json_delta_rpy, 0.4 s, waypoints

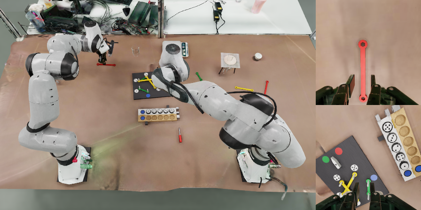R 405 15 193, 11 13 -99, -91 41 -4, 23. L 689 420 44, 0 0 -100, -100 5 0, 32. Camera -300 28 1286, 45 0 -89, 0 -100 0

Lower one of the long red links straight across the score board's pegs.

{"right": {"position": {"x": 0.2, "y": 0.2, "z": 0.2}, "rotation": {"roll": 0.1, "pitch": -0.2, "yaw": -0.6}}, "left": {"position": {"x": 0.3, "y": -0.7, "z": -26.8}, "rotation": {"roll": 0.1, "pitch": -0.4, "yaw": 0.1}}}
